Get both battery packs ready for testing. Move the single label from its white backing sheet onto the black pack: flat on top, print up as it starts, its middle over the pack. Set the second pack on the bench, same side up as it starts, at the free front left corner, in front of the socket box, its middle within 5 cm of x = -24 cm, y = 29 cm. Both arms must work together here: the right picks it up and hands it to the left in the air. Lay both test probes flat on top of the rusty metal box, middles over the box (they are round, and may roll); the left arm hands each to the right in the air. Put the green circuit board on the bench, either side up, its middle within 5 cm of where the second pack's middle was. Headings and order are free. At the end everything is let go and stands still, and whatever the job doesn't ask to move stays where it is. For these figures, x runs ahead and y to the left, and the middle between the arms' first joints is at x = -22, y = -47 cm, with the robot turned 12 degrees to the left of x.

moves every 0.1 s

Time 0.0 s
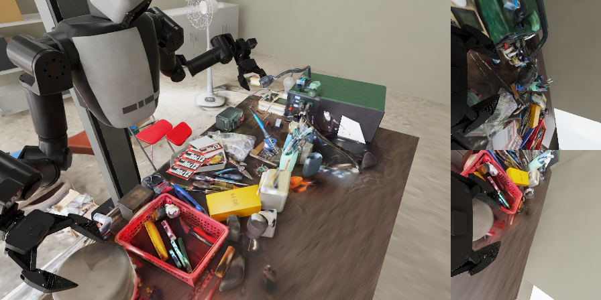C537 R432634320581557486483500401093e365628404 L542636543539559429412500452093e439615558

R504499501499498501500e499499498
R513496506496493502500e495498492
R526492514492485505500e490495484
R536493524489478508500e486492477
R543496536487472510500e483488471
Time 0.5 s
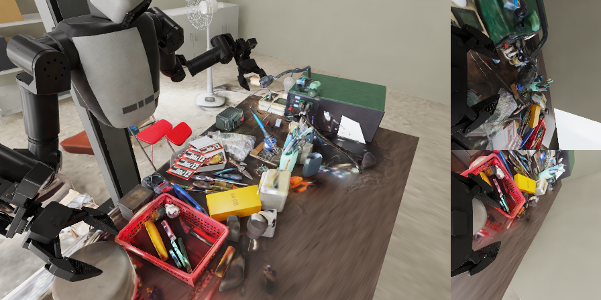C537 R443631327578563498507487401093e360625396 L542636543539559429412500452093e439615558

R542505548487469511500e481485469
R536515559487466513500e480482468
R524527568489464515500e480479467
R510536573491463516500e481476467
R495543573493465516500e482475470
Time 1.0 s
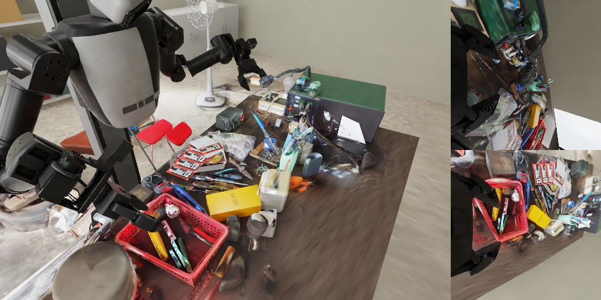C537 R456641358553581524567478429093e351615380 L542636543539559429412500452093e439615558

R481545568496468516500e484474473
R470542561498472515500e486476477
R467536549499477513500e489479482
R470527536500483510500e492484486
R480516521500490506500e495490492
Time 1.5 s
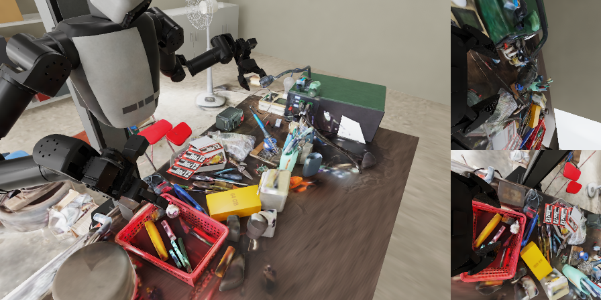C537 R444658383521590537593493463093e345605370 L542636543539559429412500452093e439615558

R491507509500496503500e498496497
R497502503
hold
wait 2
R501500502e501500500
R504500508501497499500e504501499
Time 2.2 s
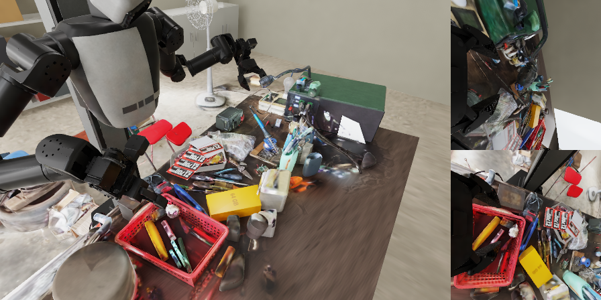C537 R442659385519590538594495465093e346604369 L542636543539559429412500452093e439615558

R508499516502493498500e509503497
R512499523502490498500e515504495
R514499531502487497500e520504493
R514499537502484497500e523504491
R513499539501482497500e527503490
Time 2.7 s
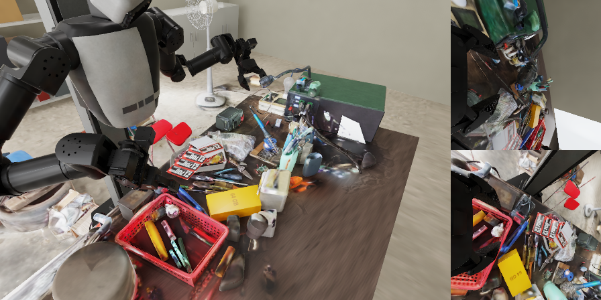C537 R448659399513589544599492487093e354605366 L542636543539559429412500452093e439615558

R510498540501480497500e529502489
R506499541500479498500e531499488
R502501539499478498500e532497488
R497503536498477499500e532495488
R493505530497478500500e531492488
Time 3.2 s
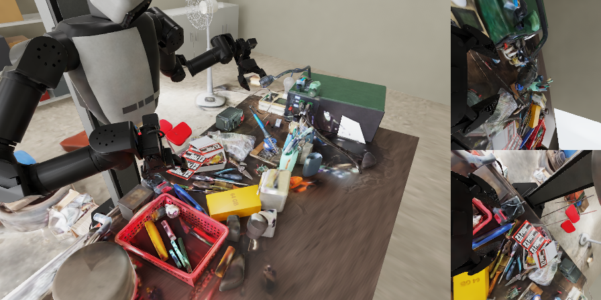C537 R449660418499589545596489525093e369604360 L542636543539559429412500452093e439615558

R488506525497478500500e530489488
R485508518496479501500e527487488
R483509511495481502500e525487489
R482509505495482502500e523486490
R482509501495484502500e519486491
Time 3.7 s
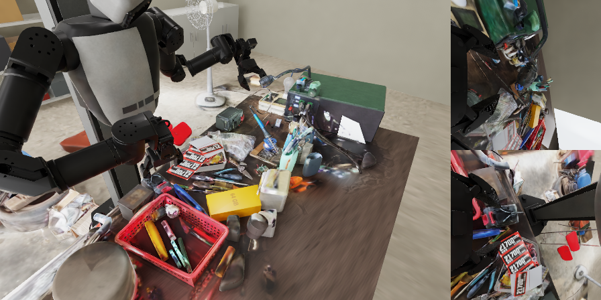C537 R440664425482592535582494557093e381598354 L542636543539559429412500452093e439615558

R484509497495487502500e516487492
R487508496496490502500e513489494
R491506496497493502500e510492496
R495503498499496501500e506495498
R498501500e503498499
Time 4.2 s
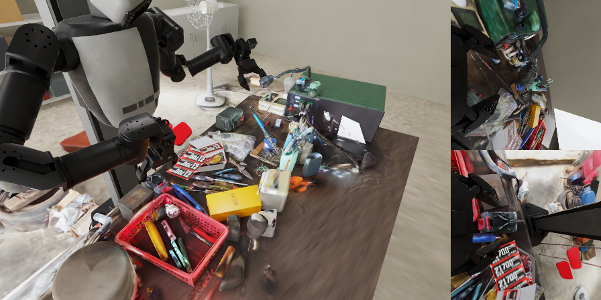C537 R435667424475593528574500568093e386594352 L542636543539559429412500452093e439615558

hold
hold
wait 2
R499506500500497501500
R498512500500493501500
R498511500500494500500
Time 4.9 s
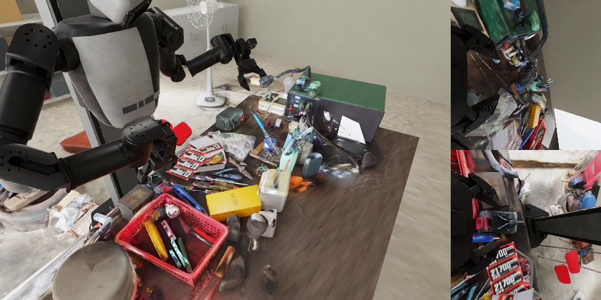C537 R435670424473593526569500572093e388594352 L542636543539559429412500452093e439615558

R499510499
R500510500e506497499
R500509501e506497499
R500507500
R500505500
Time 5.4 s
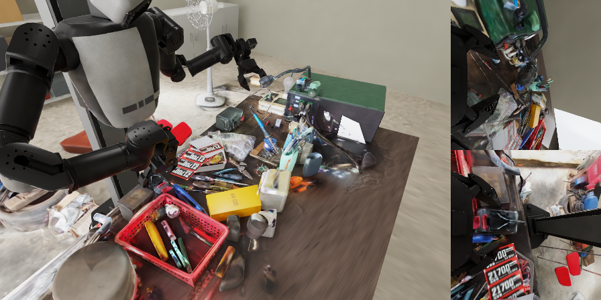C537 R435673424473593527569499573093e390594352 L542636543539559429412500452093e439615558

R500504499
R501504501
R503503503
R504502505
R505501507e511499502
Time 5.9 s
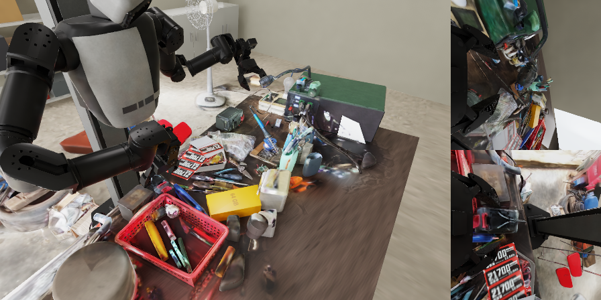C537 R436674425472593525569501573093e391595353 L542636543539559429412500452093e439615558

R505500508e511498501
R505499506
R502500502
R499502498
R496503496
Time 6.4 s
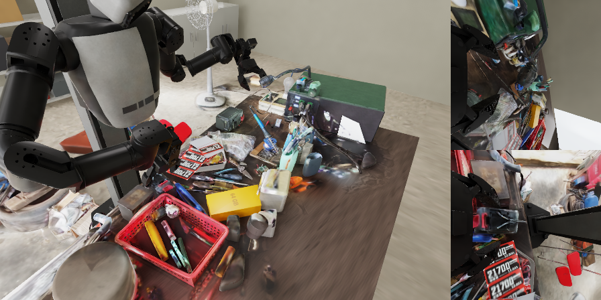C537 R437675425473593526569500573093e393594353 L542636543539559429412500452093e439615558

R495504494
R496502497
R497502498
R497502499499500501460
R498502499499500501460
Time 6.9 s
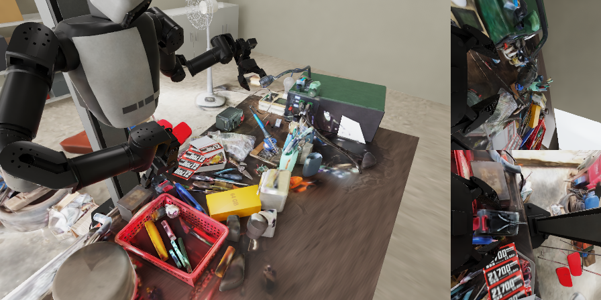C537 R436675424473593526568500573082e392593352 L542636543539559429412500452093e439615558

R498502499499500501460
R500501502500500500460
R500501502500500500460
R500501501500500500460
R500490501
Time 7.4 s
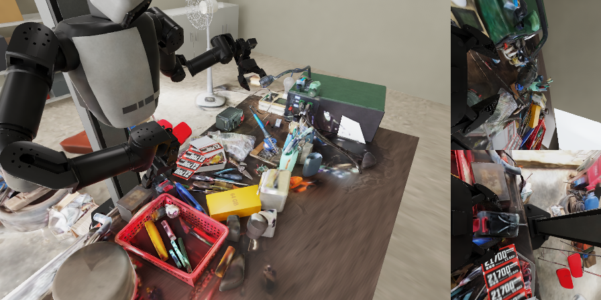C537 R435675424472593525568501573077e392593352 L542636543539559429412500452093e439615558

R500480502
R506469502
R513464501
R518462500e514481493
R521462500e518479494
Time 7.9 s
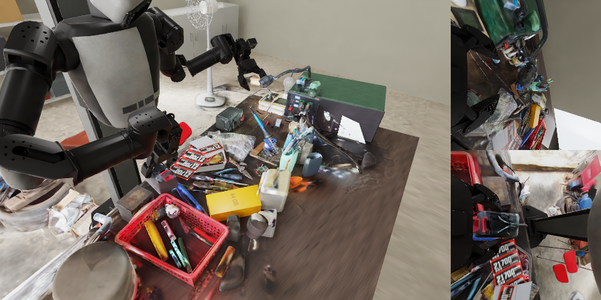C537 R438660424471592526569502572077e394588350 L542636543539559429412500452093e439615558

R515476500
R507491500
R501497502
R500497502
R500497502
R501497502
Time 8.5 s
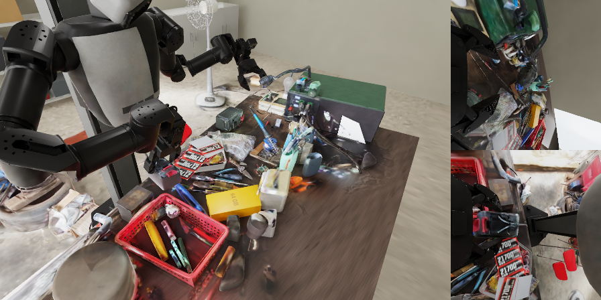C537 R441657424472593525569501573077e397586349 L542636543539559429412500452093e439615558

R501498501
hold
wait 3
R504500501500501500490e501501501
R513501504499505499490e506504504
R526502510499509498490e513508508
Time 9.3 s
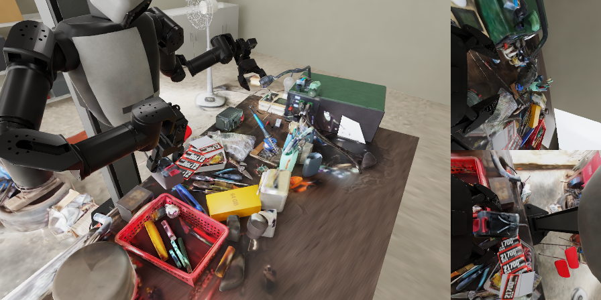C537 R445656425474593525572501569077e400587351 L542636543539559429412500452093e439615558

R536502516499513498490e520512514
R545501521499517498490e526514518
R549499525499519498490e528515522
R549496527500520498490e529516526
R547493528501520498490e527515527
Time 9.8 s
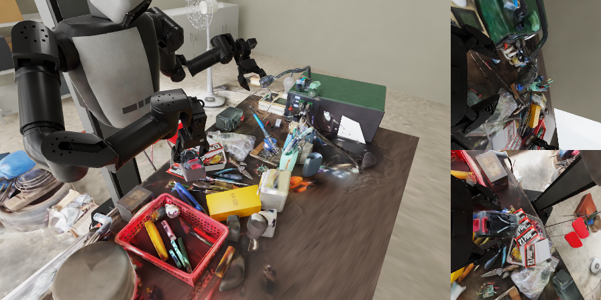C537 R468656436486594530591500542077e412593361 L542636543539559429412500452093e439615558

R543492528502520499490e525514528
R537491527503519500490e522512527
R529492523503516501490e517510524
R522493518503512500490e513507519
R513496511502507500490e507504511
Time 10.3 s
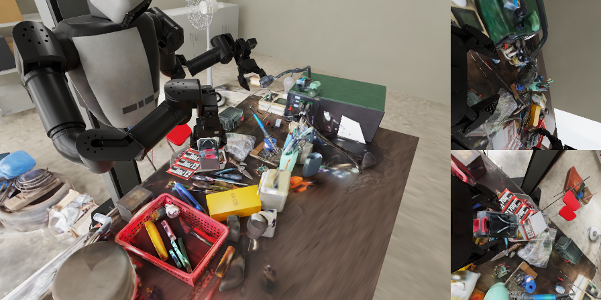C537 R483652446495593537599500514077e422598372 L542636543539559429412500452093e439615558

R506499505e503502505
R502500501
hold
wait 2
L495500496
L491501492500501500500
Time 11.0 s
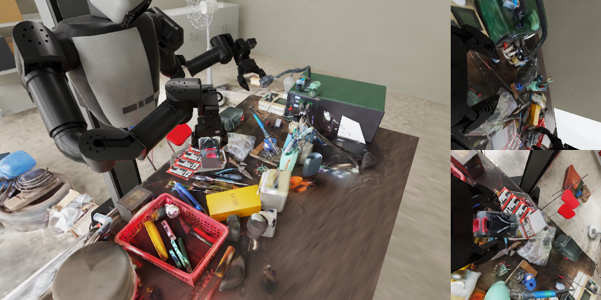C537 R484651447495593537599500513077e422599373 L541635542539559429412501453093e437615558

L488502491e483492508
L488501490500502500500e481489512
L486504492
L488502490
L488502489500501501500
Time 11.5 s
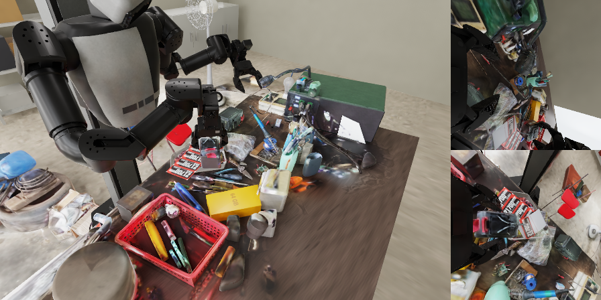C537 R484651447495593537599500513077e422599373 L535636537537559428411501454093e430613560

L489501490500502501500e486490508
L488501491e484488510
L487503492502502500500
L487502490
L488502489500502500500
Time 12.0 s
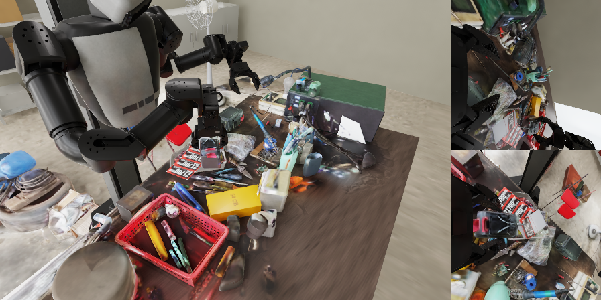C537 R484651447495593537599500513077e422599373 L529636533535559427410501457093e424610561

L488502490e487493504
L488502490e487491505
L486503491501502501500
L488502490
L488501489
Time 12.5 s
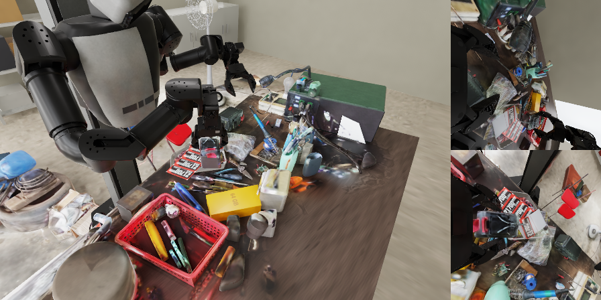C537 R484651447495593537599500513077e422599373 L524637528534559427409501459093e419608561

L488501489500502500500
L488502490e489492503
L488502490e488491504
L487502490501502501500
L488501489
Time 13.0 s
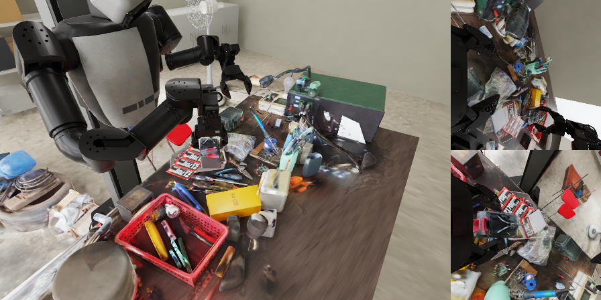C537 R484651447495593537599500513077e422599373 L518637523532560426408501461093e413605562

L488501490
L488502491500501500500
L489502490e490488506
L490502489500502500500e490485508
L487503489501503501500
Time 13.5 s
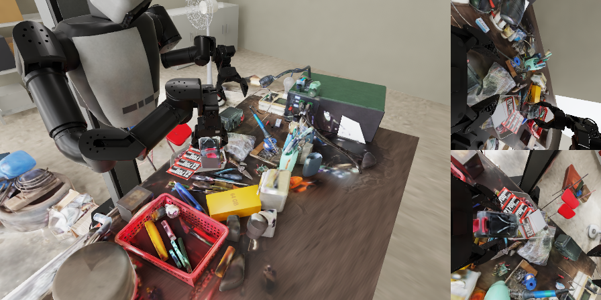C537 R484651447495593537599500513077e422599373 L513638518530560426407501463093e407602562

L489502488
L489501488500502501500
L489502489e492486507
L489502489e491483509
L487503490501502500500
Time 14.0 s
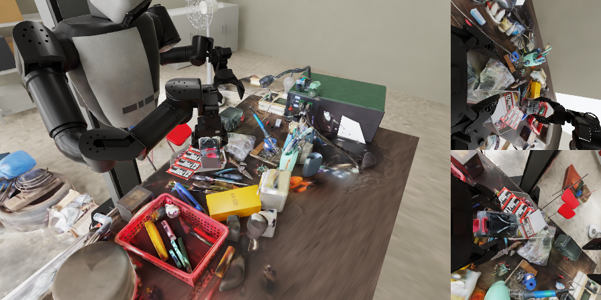C537 R484651447495593537599500513077e422599373 L508638512528560425406501465093e404597564

L489501488
L490502488500502500500
L490502487e497485509
L491502487500502501500e497481512
L488503488501503501500
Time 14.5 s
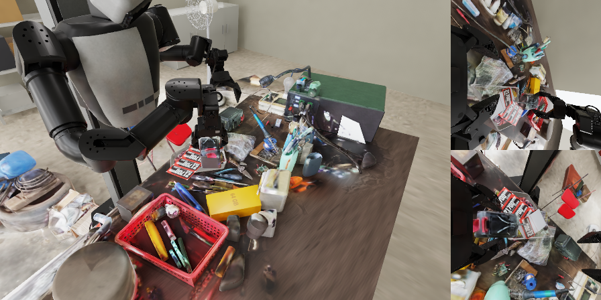C537 R484651447495593537599500513077e422599373 L503639507526560424405501468093e401592566

L490501487
L490501487500502500500e498487507
L491502488e500484510
L490503488
L491502486500502501500
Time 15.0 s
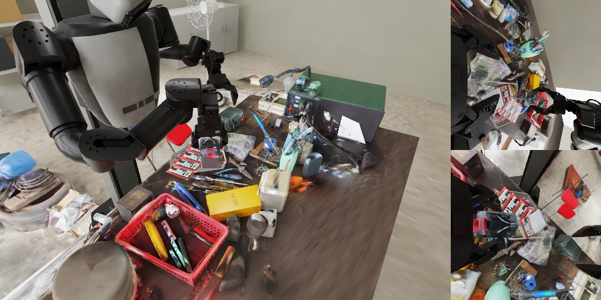C537 R484651447495593537599500513077e422599373 L499640501524560424405501470093e400587568

L491501486e503489508
L492502486500502500500e504486510
L490502486500503501500
L491502486
L492502486500502500500
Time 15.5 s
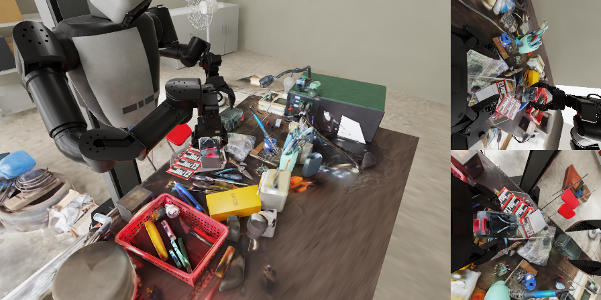C537 R484651447495593537599500513077e422599373 L496640495522560423404500473093e401584570

L492502487e506490508
L493502486500502500500e509489511
L491502486500503501500
L492501485
L494502485500502500500
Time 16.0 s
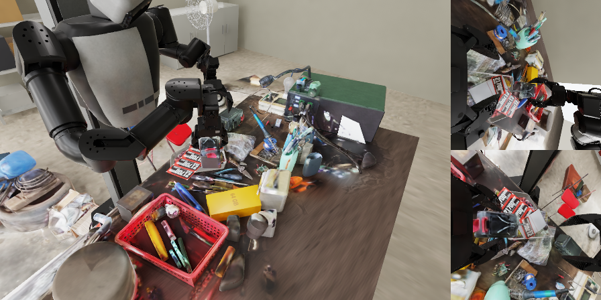C537 R484651447495593537599500513077e422599373 L492641487520561423403500475093e404581573

L494502485
L494501485500502500500e510499506
L494501485e512499507
L493502486500503501500
L493502486
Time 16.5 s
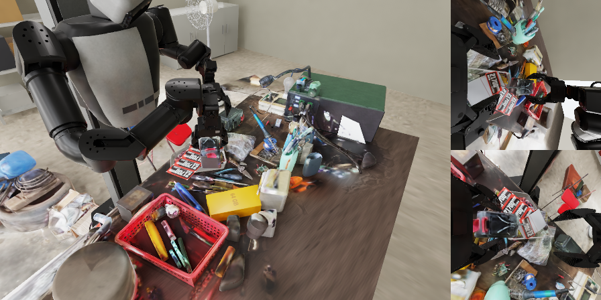C537 R484651447495593537599500513077e422599373 L490642481517561423402500478093e408582575

L495501485
L495501484500502500500
L495501484
L495501484500502500500
L494501484500502500500
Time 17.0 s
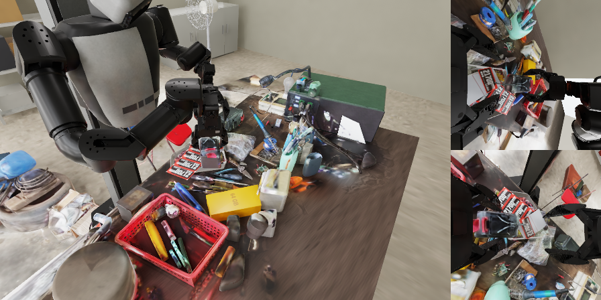C537 R484651447495593537599500513077e422599373 L488643474516561422402500480093e412584576

L495501485500503500500
L495501485
L497500491
L496500491
L497501491500501500500e512501504
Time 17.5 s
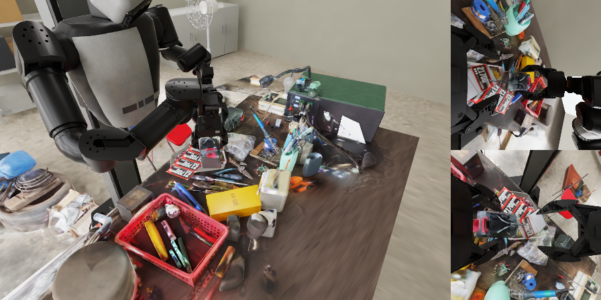C537 R484651447495593537599500513077e422599373 L486644468514561422402500482093e417587577

L496500489e514501504
L496501491500502500500
L496501491
L497501492
L498500492
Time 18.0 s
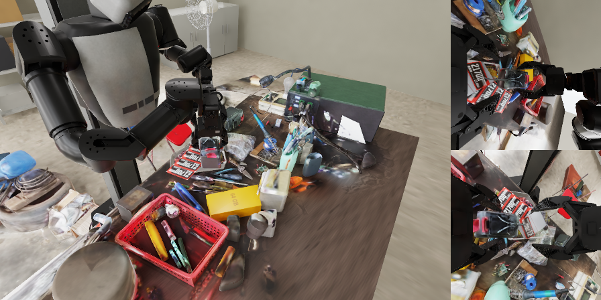C537 R484651447495593537599500513077e422599373 L485645464513561422401500484093e422588577

L498500493500501500500
L498500494
L498500494500501500500
L498500494e511500503
L498500495e511499503
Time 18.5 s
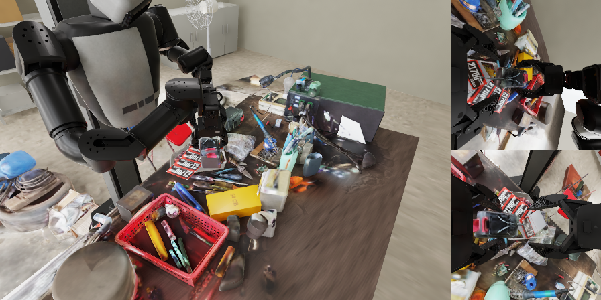C537 R484651447495593537599500513077e422599373 L484645461512561422401500485093e425590577

L497501496500502500500
L497501495
L498500495
L498500495
L498500495
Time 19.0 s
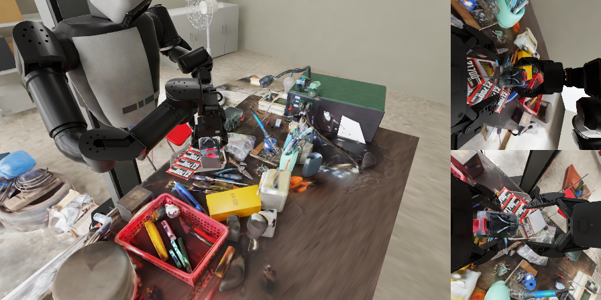C537 R484651447495593537599500513077e422599373 L483645459511561422401500486093e428590578

L498500495
L498500495500501500500
L499500497e509499502
Le507498502
hold
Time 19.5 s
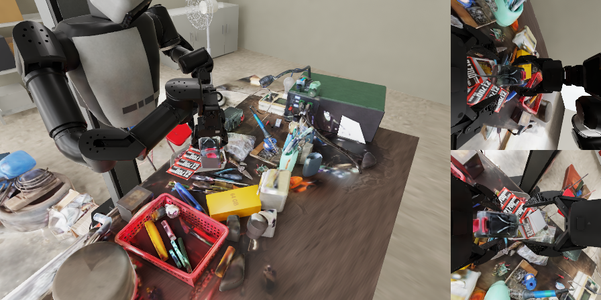C537 R484651447495593537599500513077e422599373 L482645458510561422401500487093e431591578

hold
hold
L501504495
L502508491
L502509488
L502509489501500500500
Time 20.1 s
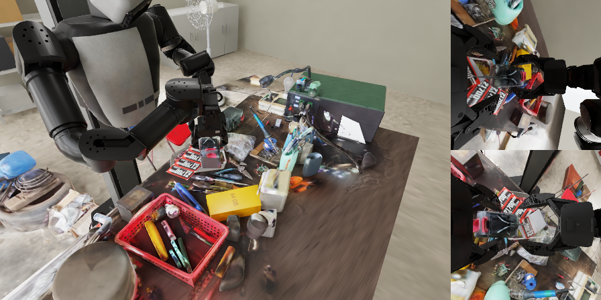C537 R484651447495593537599500513077e422599373 L484648455511562422401500487093e434594576

L502508489
L501507489
L501507491
L501507492e512504498
L501506493e512503498
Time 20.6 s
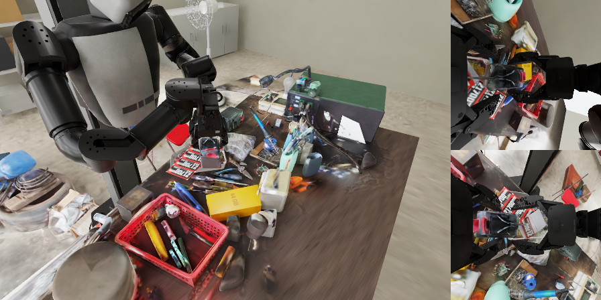C537 R484651447495593537599500513077e422599373 L485652450511562422401500486093e439598574

L500505493
L500505494
L500505495
L500504495
L500503495
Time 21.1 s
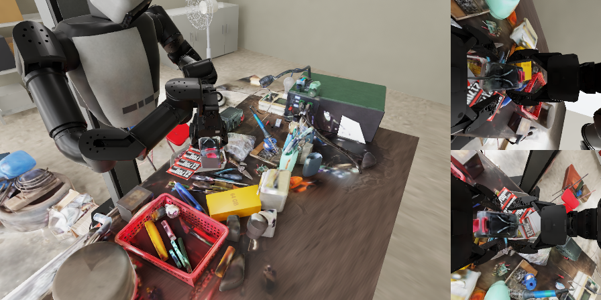C537 R484651447495593537599500513077e422599373 L485654447510562422401500487093e442601572

L501504496
L501504497
L500503497
L500503496
L501503496
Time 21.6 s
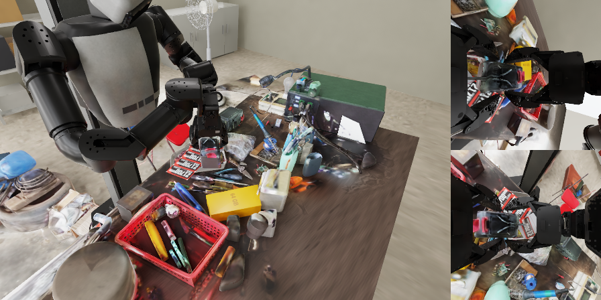C537 R484651447495593537599500513077e422599373 L485655446510562422401500487093e444602571

L501503496
L500503496e507501499
L500503496e507501499
L500503496
L500503496
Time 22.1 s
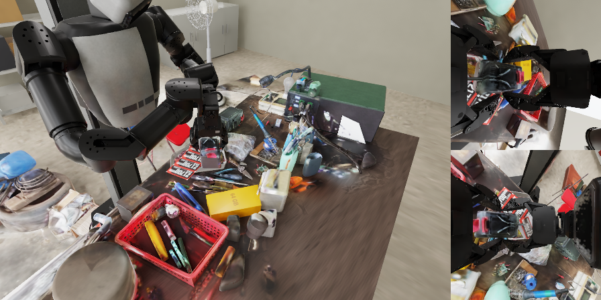C537 R484651447495593537599500513077e422599373 L485656444510562422401500487093e446603570

L500502498500500500460
L500501500500500500460
L500500500500500499460
L499500500500500500460
L499500500500500500460
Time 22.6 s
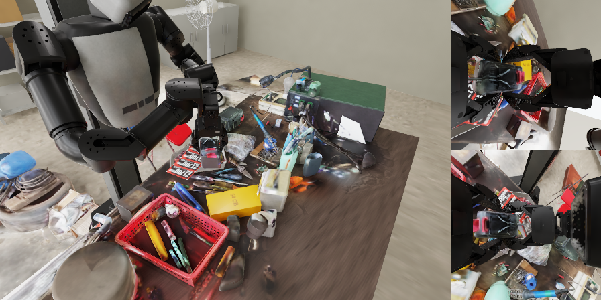C537 R484651447495593537599500513077e422599373 L485657444511562422401501487077e446603570

L499500500500500500460
hold
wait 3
R500500500500500500517
R500500500500500500517
R500500500500500500515
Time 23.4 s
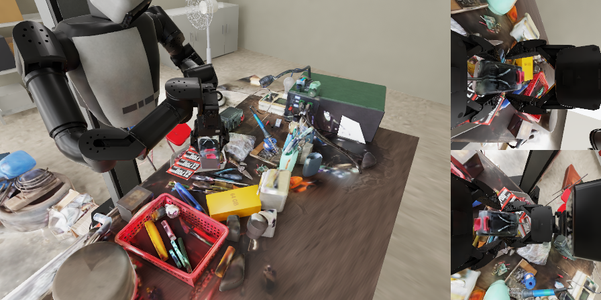C537 R484651447496593537599499513088e422599373 L485658444510563423401500487077e446603570

R499502499500500500508 L502496497
R499502499 L502496497
R499502499 L502496498
L501498499
L501498499
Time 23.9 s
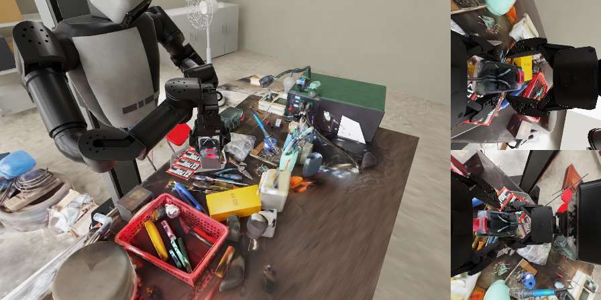C537 R484651447496593537599499513093e422598372 L485657444511562422401500487077e446603570

R500489495
R501477491
R506466477
R507464466e500468474
R508469463499501499468e498466472
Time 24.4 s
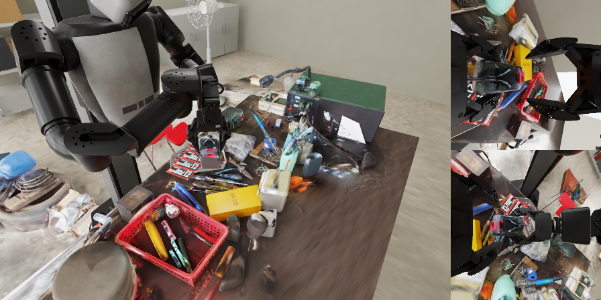C537 R485639438495592538599500513091e422591366 L485657444511562422401500487077e446603570

R509473464499501499468
R504485481500500500460
R503494493500501499460
R500499501500499500466
R500499500500500500478
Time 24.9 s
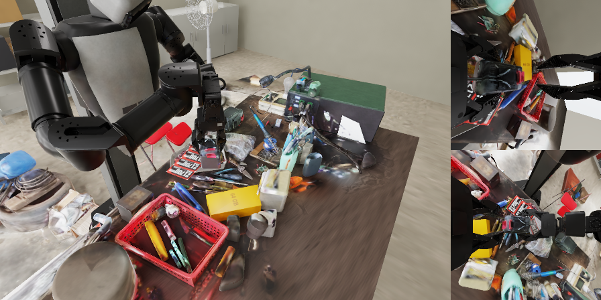C537 R486634431495593537599500513033e421586362 L485657444511562422401500487077e446603570

R500499500500500500490
hold
hold
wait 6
L500500501499499501490e498500500
L501498502497496502490e490498503
